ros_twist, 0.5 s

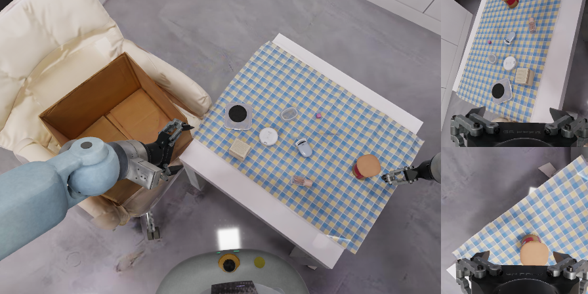R 324 -474 150, 17 2 -99, -18 98 -1, 103. L 427 70 232, 31 -54 -78, -75 36 -55, 104. Camera 171 18 1075, 28 -3 -96, -10 -99 0

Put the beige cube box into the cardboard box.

right_twist: {linear: {x: 0.000, y: 0.000, z: 0.000}, angular: {x: 0.00, y: 0.00, z: 0.00}}
right_gripper: {position: 0.103}
left_twist: {linear: {x: 0.040, y: -0.090, z: -0.052}, angular: {x: 0.17, y: 0.26, z: -0.13}}
left_gripper: {position: 0.096}
